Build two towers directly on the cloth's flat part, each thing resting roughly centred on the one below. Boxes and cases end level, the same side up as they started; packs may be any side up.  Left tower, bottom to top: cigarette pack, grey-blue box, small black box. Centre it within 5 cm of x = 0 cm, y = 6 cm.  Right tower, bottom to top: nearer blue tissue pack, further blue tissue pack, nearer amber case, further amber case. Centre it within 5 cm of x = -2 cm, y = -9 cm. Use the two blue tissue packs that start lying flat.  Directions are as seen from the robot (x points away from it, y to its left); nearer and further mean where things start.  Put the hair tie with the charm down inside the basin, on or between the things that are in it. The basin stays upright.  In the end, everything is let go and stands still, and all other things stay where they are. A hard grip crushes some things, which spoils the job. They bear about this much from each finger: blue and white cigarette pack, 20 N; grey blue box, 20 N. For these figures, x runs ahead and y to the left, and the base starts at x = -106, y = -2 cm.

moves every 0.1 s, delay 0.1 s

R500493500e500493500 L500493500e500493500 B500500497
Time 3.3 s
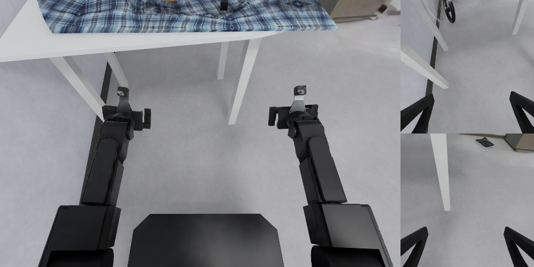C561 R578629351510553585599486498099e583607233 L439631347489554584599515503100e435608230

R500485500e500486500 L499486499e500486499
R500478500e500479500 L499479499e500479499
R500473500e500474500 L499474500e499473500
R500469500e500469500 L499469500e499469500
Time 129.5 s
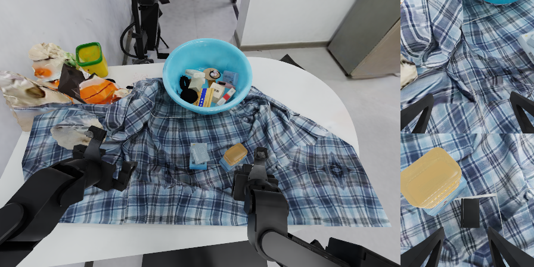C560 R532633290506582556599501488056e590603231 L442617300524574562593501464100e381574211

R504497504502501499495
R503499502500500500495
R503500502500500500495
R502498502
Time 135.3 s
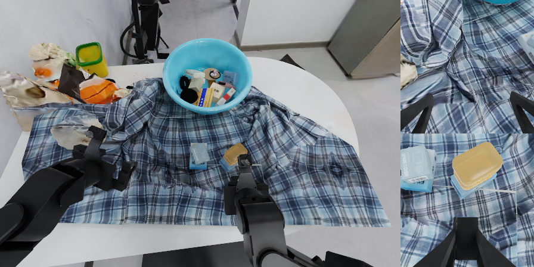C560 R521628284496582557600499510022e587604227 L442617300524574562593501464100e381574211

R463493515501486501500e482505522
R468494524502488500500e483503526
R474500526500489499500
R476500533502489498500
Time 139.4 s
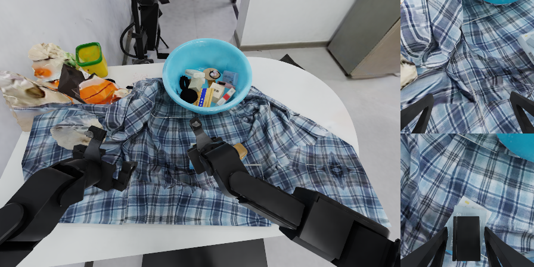C560 R496631311473583550588500548047e578602255 L442617300524574562593501464100e381574211

R499496501
R502482497
R506469492
R519458490503499503512
R536458489504499503512
R553469488503500501518
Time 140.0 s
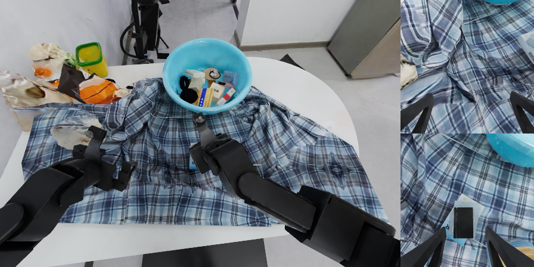C560 R501622308474582550588499548055e582601255 L442617300524574562593501464100e381574211

R555474488502501502512
R556481485501501502517
R556483484501500502512
R559486485502501501518
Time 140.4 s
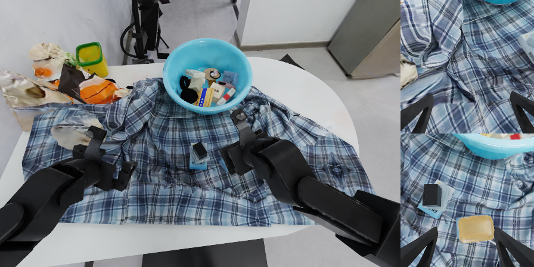C560 R523613305473581552588499547076e603591248 L442617300524574562593501464100e381574211

R560489486502501501513
R550495485501501500516
R542498489501501499510
R519499492500500501506
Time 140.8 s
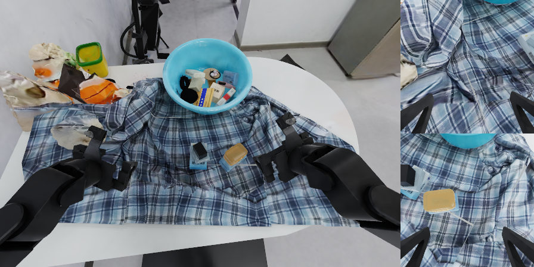C560 R544611301473579555589498546096e623577237 L442617300524574562593501464100e381574211

R507499495e504496489
R499497497e499502494
R498498497
R497498497
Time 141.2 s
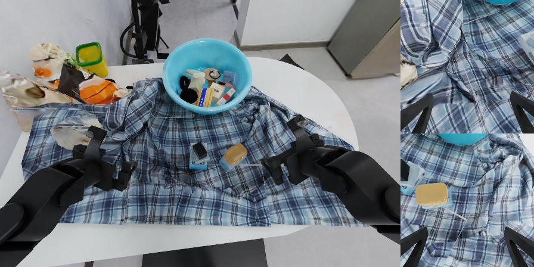C560 R548611300473579555589498546099e626573234 L442617300524574562593501464100e381574211

R497498497
R497498497
R498498498
hold
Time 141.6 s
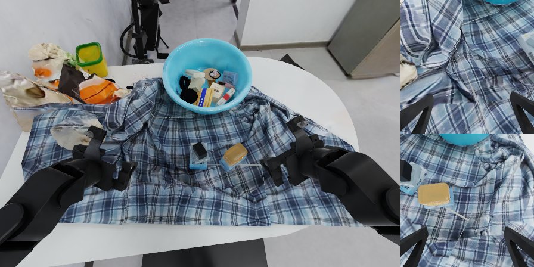C560 R548611299473579555589499546099e626573233 L442617300524574562593501464100e381574211

hold
hold
hold
hold
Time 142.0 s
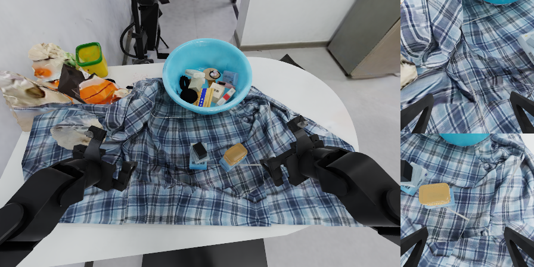C560 R548611299472579555589499546099e626573233 L442617300524574562593501464100e381574211

hold
hold
hold
hold
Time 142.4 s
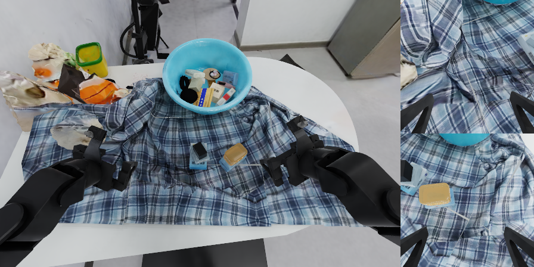C560 R548611299472579555589499546099e626573233 L442617300524574562593501464100e381574211

hold
hold
hold
hold
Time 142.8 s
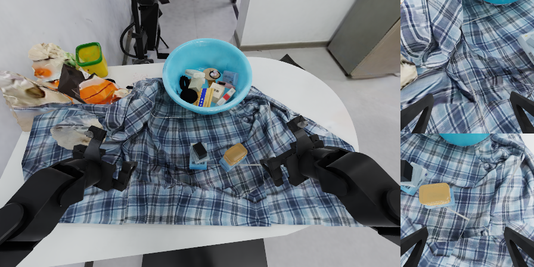C560 R548611299472579555589499546099e626573233 L442617300524574562593501464100e381574211

done
